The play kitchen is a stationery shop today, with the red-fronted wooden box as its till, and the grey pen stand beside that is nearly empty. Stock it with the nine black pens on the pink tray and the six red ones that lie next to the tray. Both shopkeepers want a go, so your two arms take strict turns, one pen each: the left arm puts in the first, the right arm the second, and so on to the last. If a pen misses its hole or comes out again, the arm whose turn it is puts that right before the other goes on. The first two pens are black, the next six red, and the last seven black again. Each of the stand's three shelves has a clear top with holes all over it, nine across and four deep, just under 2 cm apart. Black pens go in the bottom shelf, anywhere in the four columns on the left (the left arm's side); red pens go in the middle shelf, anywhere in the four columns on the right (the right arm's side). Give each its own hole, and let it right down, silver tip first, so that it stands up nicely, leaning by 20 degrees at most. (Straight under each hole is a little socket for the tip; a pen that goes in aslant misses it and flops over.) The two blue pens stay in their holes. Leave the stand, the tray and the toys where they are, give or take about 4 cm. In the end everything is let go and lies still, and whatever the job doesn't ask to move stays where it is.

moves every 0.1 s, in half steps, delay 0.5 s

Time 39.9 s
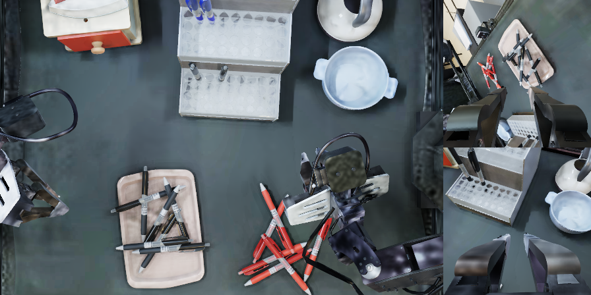C588 R535674250477569569405499469016 L440663231554577466437564545026

R502510496 L570512480494482509500
R502510496 L573514478492482510500
R502506496 L573516478492482510500
R501504497 L576514478492482510500
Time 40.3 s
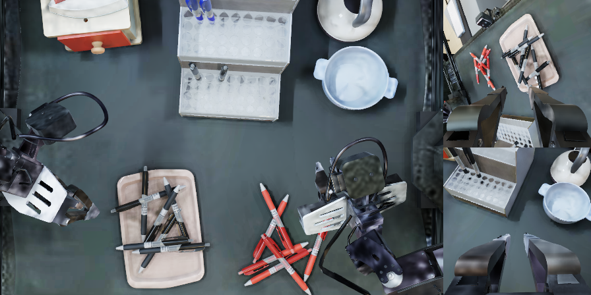C588 R539672247478572566405499469016 L452667227550581469423558527026

L577518475492482510500
L574518475492482510500
L575518477492482510500
L577520475492482510500
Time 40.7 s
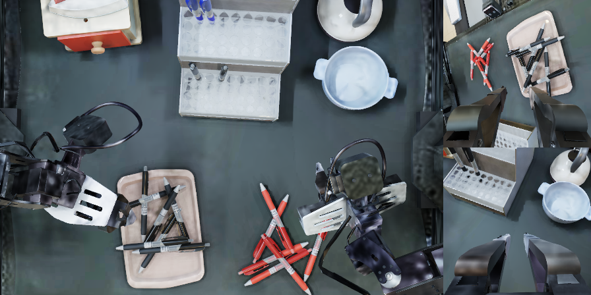C588 R539673246479572566405501468016 L464671224547583470416552512026

L574520475492482510500
L572520476491480508500
L573522473491480508500
L571520474491482508500
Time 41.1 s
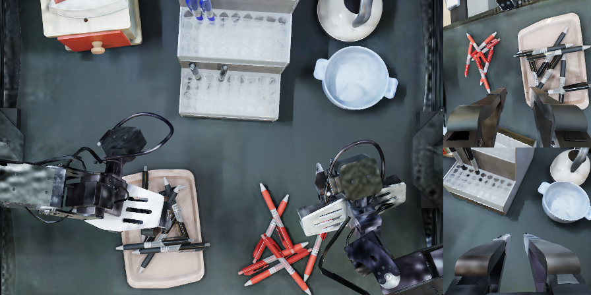C588 R539674246479572566405501468016 L475676221543585471411545500026

L571520474492482510500
L571520474490480511500
L565518476490480511500
L564518474490480511500
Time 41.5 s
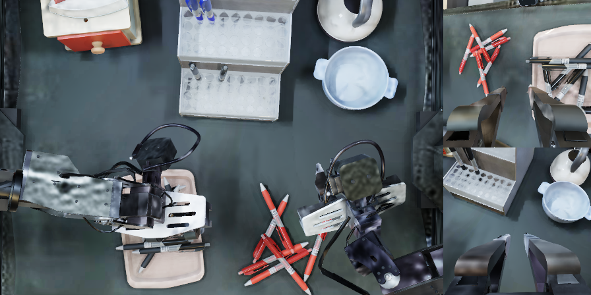C588 R539674246479572566405501468016 L488683218540587472408537484026

L564520474489478512500
L554510478491482508500
L547506477491482508500
L544504477491482508500
